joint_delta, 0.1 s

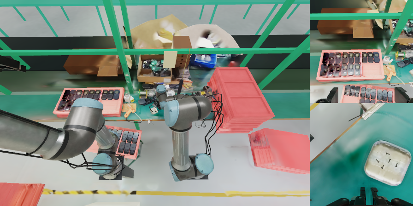R joints 102 -59 109 -140 -90 54, 528 -62 28, 0 0 -100, 67 74 0, 11. L joints -1 -85 -28 -156 60 -90, 270 525 785, 49 0 -87, -1 -100 -1, 88. Camera -101 -16 1126, 53 0 -85, -1 -100 -1

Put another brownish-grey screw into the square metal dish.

R427462570469499296501
